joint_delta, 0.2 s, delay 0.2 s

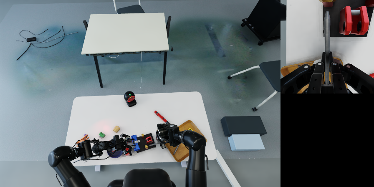R joints 97 -9 -41 77 59 -21 -39, 337 -138 80, -4 0 -100, 96 28 -4, 10. L joints -79 40 30 -100 110 11 -7, 323 58 149, 23 -76 -61, -97 -23 -8, 38. Camera 79 -10 1292, 49 1 -87, -1 -100 -2

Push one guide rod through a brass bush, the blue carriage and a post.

R516513475501526515511490 L635389472662483615488462
